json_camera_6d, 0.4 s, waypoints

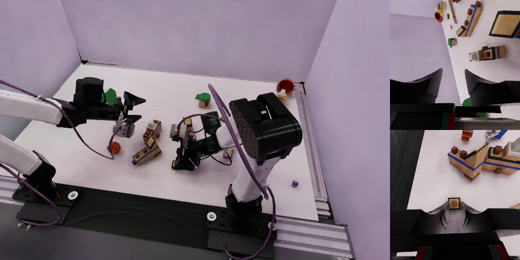R -63 114 878, -87 28 40, 10 -71 69, 31. L -191 -73 893, 87 4 49, -29 84 45, 61. Camera 727, 0 -70 -71
{"right": {"position": [-0.063, 0.114, 0.878], "rotation": [-0.478, -0.645, -0.596, 0.096, -0.713, 0.695], "gripper": 0.031}, "left": {"position": [-0.191, -0.073, 0.893], "rotation": [0.393, 0.535, -0.748, -0.294, 0.844, 0.449], "gripper": 0.061}}

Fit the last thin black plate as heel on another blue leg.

{"right": {"position": [-0.064, 0.090, 0.858], "rotation": [-0.481, -0.654, -0.584, 0.104, -0.703, 0.703], "gripper": 0.020}, "left": {"position": [-0.184, -0.095, 0.855], "rotation": [0.342, 0.765, -0.545, -0.239, 0.632, 0.737], "gripper": 0.062}}
